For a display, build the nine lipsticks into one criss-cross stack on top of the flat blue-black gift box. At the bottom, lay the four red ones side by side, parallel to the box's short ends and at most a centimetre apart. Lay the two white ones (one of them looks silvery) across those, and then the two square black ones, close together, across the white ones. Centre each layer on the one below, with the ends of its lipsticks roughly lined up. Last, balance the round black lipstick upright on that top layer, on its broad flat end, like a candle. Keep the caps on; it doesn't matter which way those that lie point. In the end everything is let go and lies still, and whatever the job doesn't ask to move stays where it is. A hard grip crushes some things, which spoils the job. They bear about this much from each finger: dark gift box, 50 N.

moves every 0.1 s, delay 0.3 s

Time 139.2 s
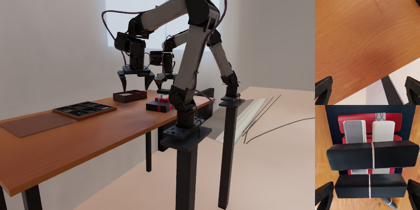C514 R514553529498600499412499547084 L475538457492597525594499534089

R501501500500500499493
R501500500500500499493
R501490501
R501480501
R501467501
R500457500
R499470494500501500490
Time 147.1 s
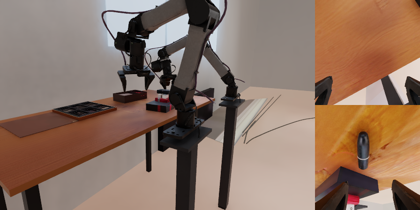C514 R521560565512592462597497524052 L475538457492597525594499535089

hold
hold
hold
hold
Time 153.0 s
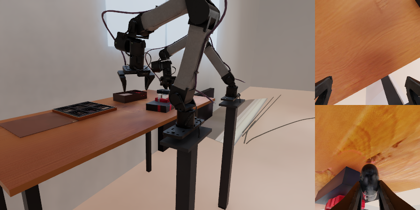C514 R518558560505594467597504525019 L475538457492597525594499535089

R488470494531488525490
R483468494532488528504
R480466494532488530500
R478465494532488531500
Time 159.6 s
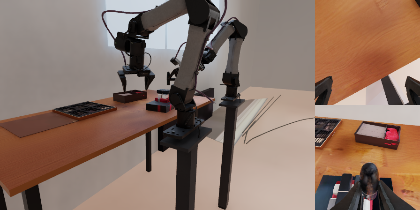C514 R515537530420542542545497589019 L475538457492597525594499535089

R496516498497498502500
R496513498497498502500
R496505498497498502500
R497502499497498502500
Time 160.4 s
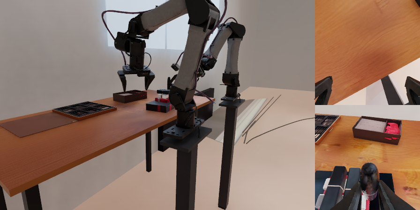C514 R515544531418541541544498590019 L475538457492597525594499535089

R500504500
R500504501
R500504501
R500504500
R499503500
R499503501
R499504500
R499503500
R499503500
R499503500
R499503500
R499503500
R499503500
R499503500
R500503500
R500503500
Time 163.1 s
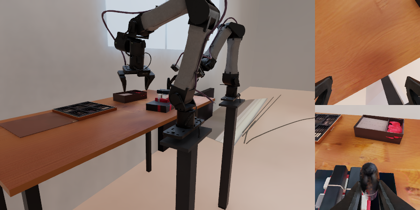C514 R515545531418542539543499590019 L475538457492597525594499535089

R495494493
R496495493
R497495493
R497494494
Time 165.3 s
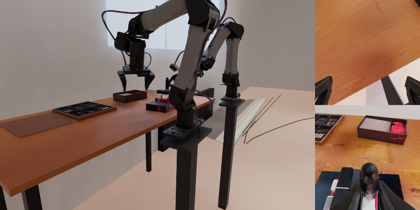C514 R513544529418542539543499590019 L475538457492597525594499535089

hold
R501497502
R503495503500500501500
R503487504
R503480505
R501475501
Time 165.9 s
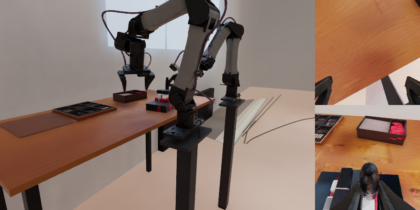C514 R513544529418542540543499590019 L475538457492597525594499535089

R498473497
R495480492
R495487488
R495495487
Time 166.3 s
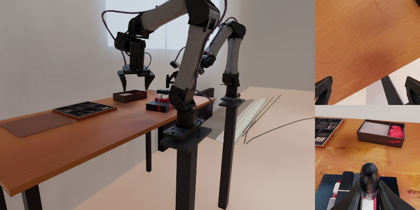C514 R513539529418541539543500590019 L475538457492597525594499535089

R495503488
R496511492
R498513496
R499509499
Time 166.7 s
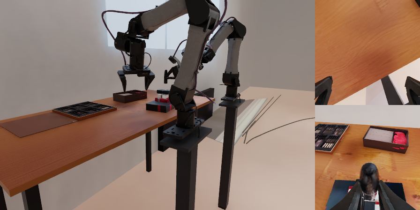C514 R510533524417540539542501591019 L475538457492597525594499535089

R499503500
hold
hold
hold
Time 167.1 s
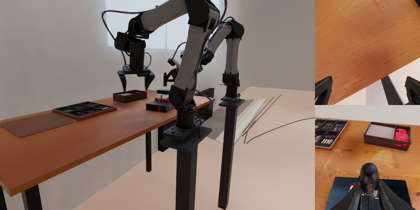C514 R510537523418541539543499590019 L475538457492597525594499535089

hold
hold
hold
hold
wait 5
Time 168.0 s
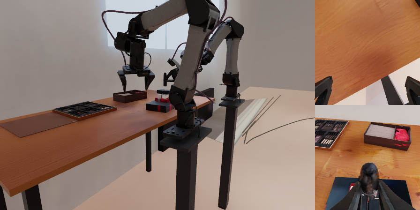C514 R509537523418541540543499590019 L475538457492597525594499535089

R500504499
R499507498
R499510498
R500511499
R501509500
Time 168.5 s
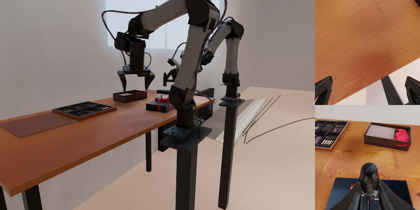C514 R509537523418541540543500590019 L475538457492597525594499535089

R502508501
R503507502
R504508503
R505508503
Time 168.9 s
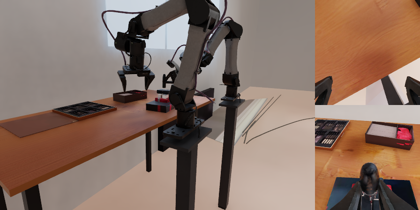C514 R508539522417540539543500590019 L475538457492597525594499535089

R505509503
R505509503
R505509504
R505509504
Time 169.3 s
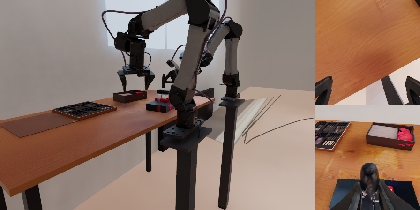C514 R508538522417539539543502590019 L475538457492597525594499535089

R505509503
R506509504
R506509504
R506509504
R505509504
R506509504
R505507503
R504506503
R504505502
R504505502
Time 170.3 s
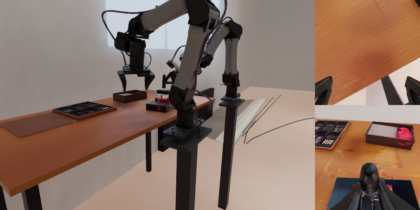C514 R508539522417540539543501590019 L475538457492597525594499535089

R504505503
R504505502
R503505502
R504505503
R504505502
R504505502
R504505503
R504505502
R503505502
R504505502
R504505502
R504505502
R504505502
R504505502
R503505502
R502503502
R501502501
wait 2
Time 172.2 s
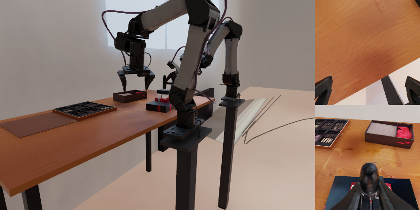C514 R509540522417540539543500590019 L475538457492597525594499535089

R501500503500502500500
R502499504500504500500
R503499507500504500500
R503499509
R502499508
R502500508
R502500506
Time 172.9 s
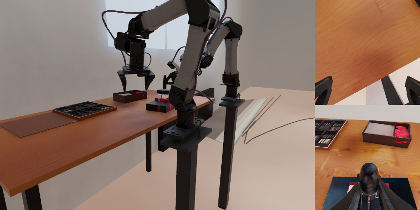C514 R509540523418540541545500589019 L475538457492597525594499535089

R500498504
R499497504
R499496503
R499496503
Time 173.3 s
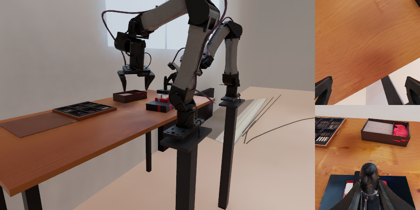C514 R510542524419541542545499589019 L475538457492597525594499535089

R499496503
R499496503
R499496503
R499496503
R499496503
R499496502
R499496501
R500497500
R500498499
R500498499
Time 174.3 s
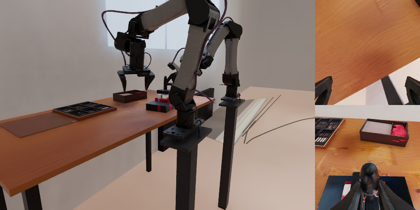C514 R510542525419541542546499589019 L475538457492597525594499535089

R500498499
R500498499
R500498499
R500498499
R500498499
R500498499
R500498499
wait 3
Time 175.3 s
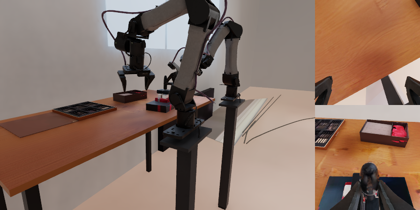C514 R510541525419540542546500589019 L475538457492597525594499535089

hold
R500502499
R500504499
R500503500
R500504500
R500503500
R500503499
R500503499500500499537
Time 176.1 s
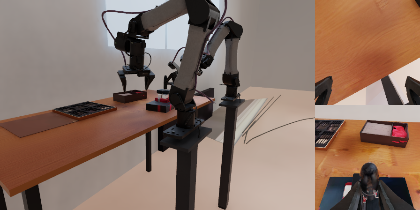C514 R510541525419540542546501589019 L475538457492597525594499535089

R500503499500500499537
R500503500500500499522
R500503500
R500503500
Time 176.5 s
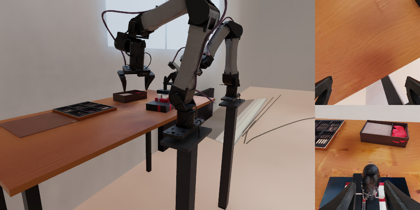C514 R510541525419540542546501589044 L475538457492597525594499535089

R500503499
R507496496
R514490492
R527477488
R538468482
R540468484
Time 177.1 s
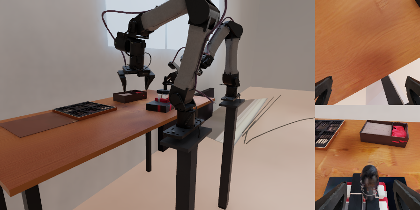C514 R511540525419540542546501589055 L475538457492597525594499535089

R536470489502503498500
R527481496503504497500
R522490500504504496500
R514496503504503497500
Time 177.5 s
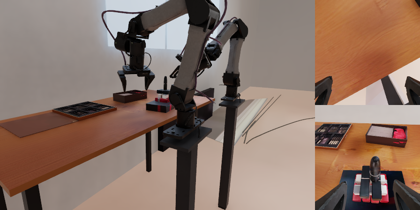C514 R520530517416539538543504590055 L475538457492597525594499535089

R508498503504502498500
R504497503503502499500
R502497501
R502496500
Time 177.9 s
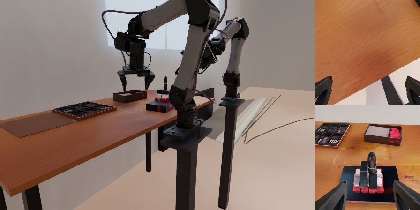C514 R526526516418540540545502589055 L475538457492597525594499535089

R501496500
R501496499
R501495499
R500495499
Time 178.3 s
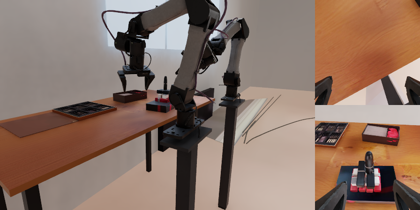C514 R526527517419541542546501589055 L475538457492597525594499535089

R500495499
R500495499
R500495499
R500495499
R500496498
R501498498
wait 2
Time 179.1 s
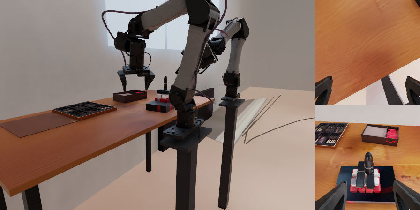C514 R526526517419540542546500589055 L475538457492597525594499535089

hold
hold
hold
hold
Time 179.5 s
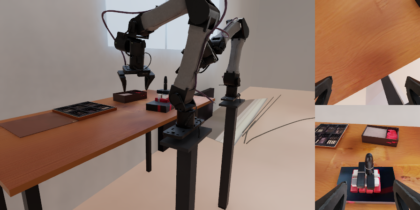C514 R527525517419540542546500589055 L475538457492597525594499535089

hold
hold
hold
hold
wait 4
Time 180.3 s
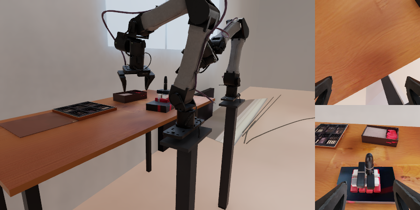C514 R527525517419540543546500589055 L475538457492597525594499535089

hold
R496506501500500499516
R492513501499500498516
R480527503499500498526
R469538505499500499518
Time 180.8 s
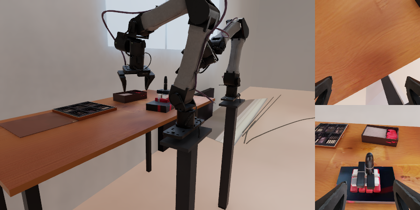C514 R527525516419540543546500589059 L475538457492597525594499535089

R462547507499499499509
R461549506498497500500
R465540503496495501500
R469532501496495503500
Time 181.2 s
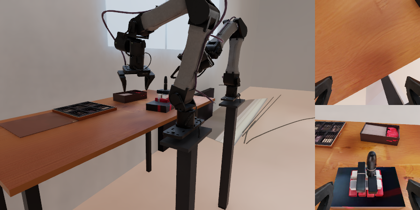C514 R521533518421540546549498587088 L475538457492597525594499535089

R477522498496495503500
R483518497496495502500
R490512498497496501500
R493510500497497501500
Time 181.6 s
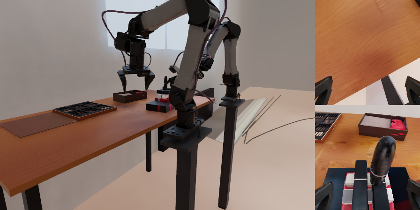C514 R511547521422541546549496587088 L475538457492597525594499535089

R496508500498497500500
R498507501498497500500
R499506502
R500507503
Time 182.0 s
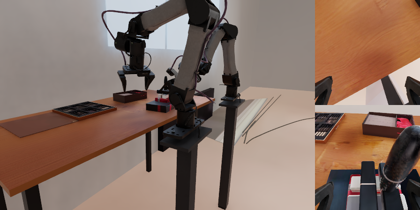C514 R508549520420540544548499588088 L475538457492597525594499535089

R501508503500498498500
R501509503500498498500
R501509503500498498500
R502509503500498498500
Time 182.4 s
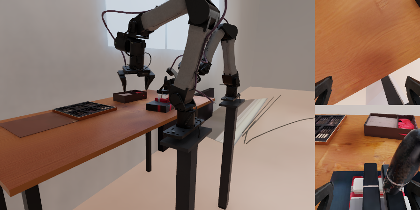C514 R507549519419540544548501588088 L475538457492597525594499535089

R502508503500498498500
R502508503500498498500
R502508503500498498500
R502508503500498498500
R502508503500498498500
R501506503
R500504502
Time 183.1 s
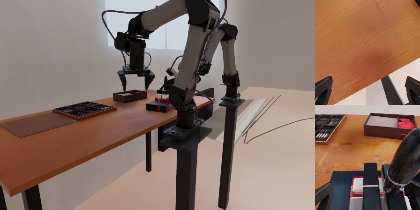C514 R507549520419540544548500588088 L475538457492597525594499535089

R499502500
hold
hold
hold
